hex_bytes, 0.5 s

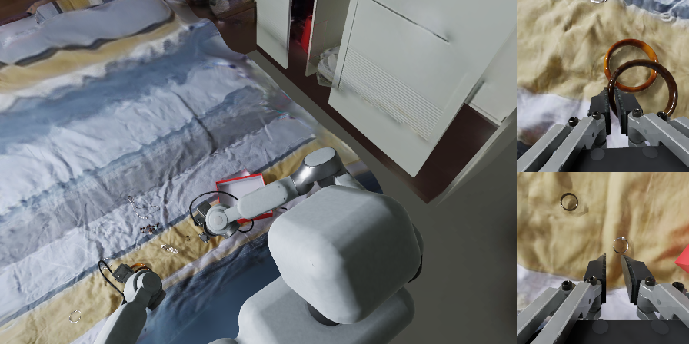R -196 1189 511, -24 95 20, 66 0 75, 19. L -429 1164 321, -38 89 26, 56 0 83, 7. Camera 1228, 0 82 57, 100 0 0

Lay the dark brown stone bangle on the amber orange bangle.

800800800800800800D04858804846800800800FFF
